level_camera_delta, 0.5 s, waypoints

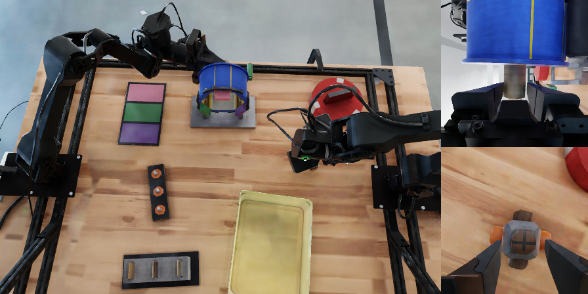R 233 764 291, -7 94 34, 94 -6 34, 37. L -6 733 522, 94 -1 -35, 1 100 1, 30. Camera 863, -1 93 37, 100 1 0

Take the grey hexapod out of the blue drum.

R505513489564509524499 L500500500500500500470
